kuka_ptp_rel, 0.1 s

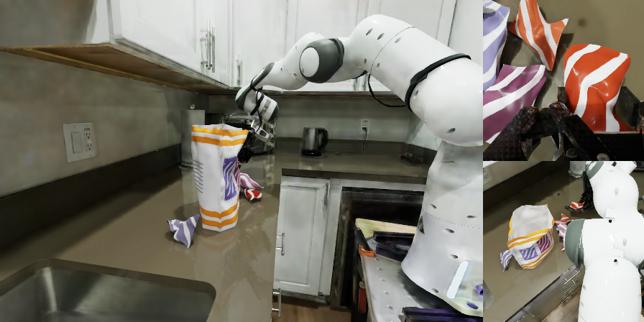R joints -34 52 -11 -70 43 107 61, 626 -379 66, 26 46 -85, 87 -50 -1, 56. Camera 236 538 309, 35 -91 -21, -93 -36 2

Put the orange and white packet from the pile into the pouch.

PTP_REL {A1 0.66, A2 -1.40, A3 -0.11, A4 -0.11, A5 -2.19, A6 -1.56, A7 -1.47}
GRIP(16.5)
